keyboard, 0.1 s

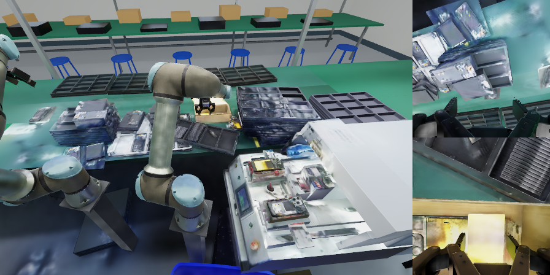R -12 788 1064, 1 100 0, -99 1 -13, 67. L -816 385 766, 9 87 48, -98 0 18, 88. Camera 1566, 0 69 73, 100 1 0

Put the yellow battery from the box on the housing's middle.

R> f1
